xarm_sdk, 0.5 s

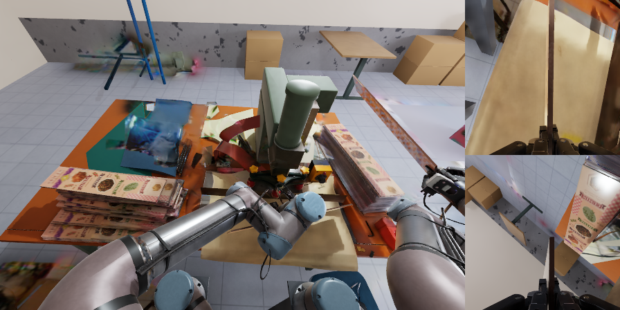R 358 -606 413, 95 -16 -28, -7 76 -65, 8. L 247 -83 175, 27 16 -95, 92 25 30, 7. Camera -87 72 920, 68 1 -73, 4 -100 2
right.set_servo_cartesian([358.3, -606.1, 412.8, -113.3, 44.8, -116.3])
right.set_gripper_position(81)
left.set_servo_cartesian([247.2, -82.8, 175.0, 162.6, -4.4, 106.7])
left.set_gripper_position(66)

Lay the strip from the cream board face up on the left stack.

right.set_servo_cartesian([372.8, -595.8, 447.2, -118.9, 48.2, -118.5])
right.set_gripper_position(0)
left.set_servo_cartesian([253.6, -64.2, 198.7, 169.7, -6.8, 107.1])
left.set_gripper_position(1)
